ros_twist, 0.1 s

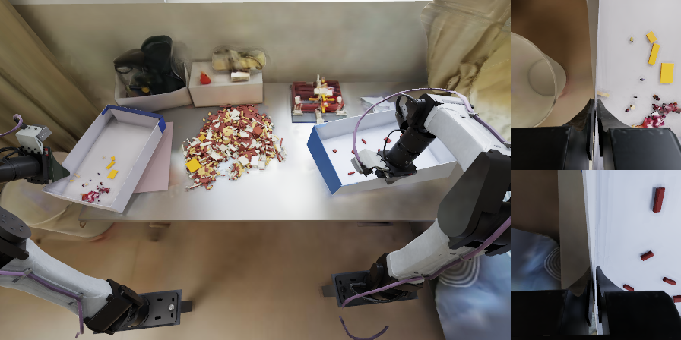R 262 -400 101, -18 17 -97, 98 11 -16, 4. L 390 554 88, 62 -23 -75, -29 -95 5, 4. Camera -1 2 719, 48 -4 -88, -9 -100 -1

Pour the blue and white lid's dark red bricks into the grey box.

right_twist: {linear: {x: 0.000, y: 0.000, z: 0.000}, angular: {x: 0.00, y: 0.00, z: 0.00}}
right_gripper: {position: 0.000}
left_twist: {linear: {x: -0.002, y: -0.001, z: -0.003}, angular: {x: 0.00, y: 0.00, z: 0.00}}
left_gripper: {position: 0.000}
